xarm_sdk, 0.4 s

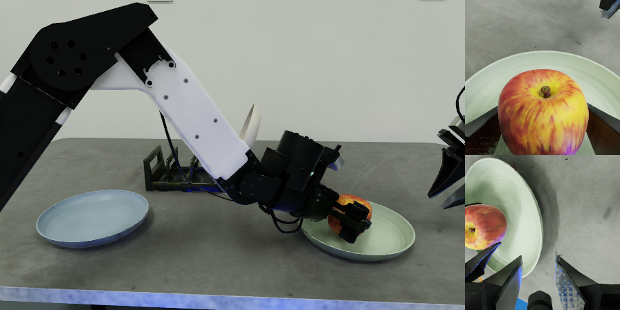R 294 -354 83, 4 61 -79, -5 -79 -61, 27. L 300 -212 40, 47 -75 -46, -85 -53 0, 67. Camera -224 -51 326, 94 8 -32, 9 -100 0
right.set_servo_cartesian([293.7, -354.1, 82.9, -142.5, 0.1, -3.7])
right.set_gripper_position(264)
left.set_servo_cartesian([299.6, -211.8, 39.9, 179.6, -62.9, -57.3])
left.set_gripper_position(649)

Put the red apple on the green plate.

right.set_servo_cartesian([293.4, -354.0, 83.0, -142.5, 0.2, -3.7])
right.set_gripper_position(270)
left.set_servo_cartesian([301.4, -216.0, 39.7, 180.0, -63.8, -57.4])
left.set_gripper_position(432)
